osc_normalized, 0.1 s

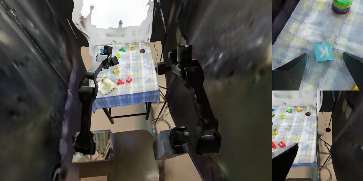R 350 -243 288, 75 1 -66, 2 -100 0, 86. L 591 170 34, 52 23 -82, 39 -92 0, 62. Camera -117 -20 872, 49 -3 -87, -9 -100 -1

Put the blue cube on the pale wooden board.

[0.000, 0.000, 0.000, 0.000, 0.000, 0.000, -1.00, 0.014, 0.008, -0.021, 0.000, 0.000, 0.000, -0.47]
